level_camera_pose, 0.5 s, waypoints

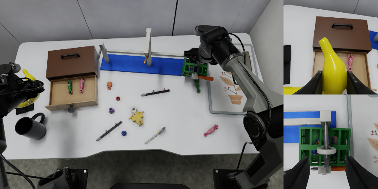R 199 662 430, 5 93 37, 99 -1 -12, 45. L -388 576 292, -3 71 70, 99 -9 13, 30. Camera 844, -4 92 40, 100 4 0
R550666358505593537599499488045 L403644323497571570599491513030

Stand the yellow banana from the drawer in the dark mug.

R550666358506593537599499488046 L380629312488537592565433536000
